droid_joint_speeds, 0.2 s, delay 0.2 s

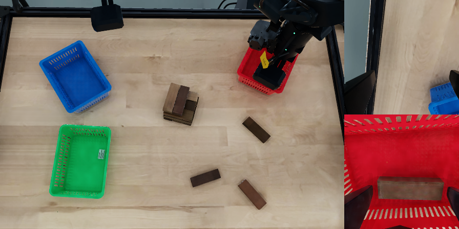R joints -47 102 61 -50 0 -14, 214 -258 29, 0 0 -100, 84 -54 0, 79. L joints 45 130 122 -81 0 34, 313 145 112, 1 -2 -100, -98 -18 -1, 79. Camera -118 16 708, 29 -3 -96, -1 -100 3

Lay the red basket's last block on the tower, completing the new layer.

[0.00, -0.01, 0.00, 0.00, 0.00, 0.00, 0.28, 0.00, 0.00, 0.00, 0.00, 0.00, 0.00, 0.00]
